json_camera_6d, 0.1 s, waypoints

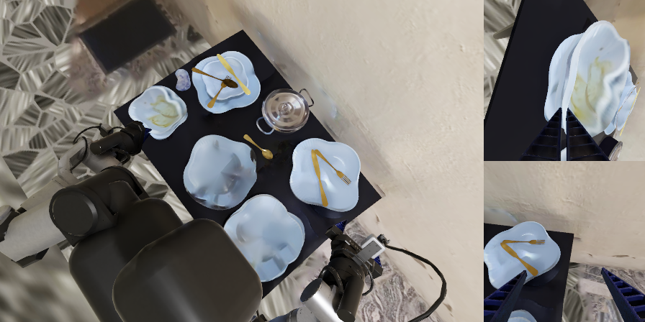R 338 209 855, 54 -44 72, 73 67 -13, 103. L -337 -109 1090, 21 -39 90, 32 -84 -44, 8. Camera 1098, 0 -25 -97
{"right": {"position": [0.338, 0.209, 0.855], "rotation": [0.424, -0.596, -0.682, 0.729, 0.671, -0.134], "gripper": 0.103}, "left": {"position": [-0.337, -0.109, 1.090], "rotation": [-0.924, -0.378, 0.052, 0.319, -0.841, -0.436], "gripper": 0.008}}

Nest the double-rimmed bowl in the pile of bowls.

{"right": {"position": [0.338, 0.209, 0.855], "rotation": [0.424, -0.596, -0.682, 0.729, 0.671, -0.134], "gripper": 0.103}, "left": {"position": [-0.337, -0.111, 1.090], "rotation": [-0.925, -0.378, 0.050, 0.320, -0.842, -0.434], "gripper": 0.016}}
